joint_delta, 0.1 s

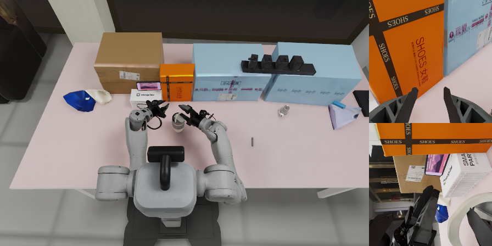R joints -90 -66 82 -107 122 35 -26, 486 -54 207, 64 75 -19, -12 -14 -98, 81. L joints 79 -99 -94 -101 33 31 -56, 552 34 188, 72 -58 -39, -66 -75 -9, 33. Camera -189 -46 1276, 48 -2 -88, -1 -100 2

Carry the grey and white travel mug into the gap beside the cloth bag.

R479513517484510504503501 L496498506508500499507499
